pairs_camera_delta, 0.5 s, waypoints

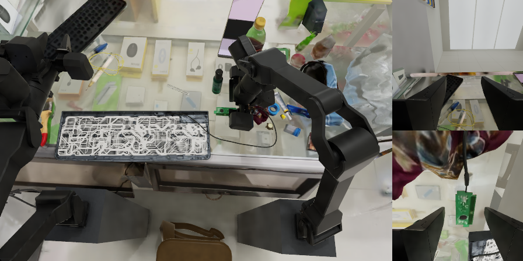R 106 -67 831, -23 34 91, -5 93 -36, 51. L -306 -200 610, 9 -89 46, 100 9 -3, 44. Camera 785, 1 -34 -94

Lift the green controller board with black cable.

R: position x=+0 y=+8 z=+13 rotation rx=+0.0 ry=+0.2 rz=+0.5 grip=-6 | L: rotation rx=-0.1 ry=+0.0 rz=+0.0 grip=-1
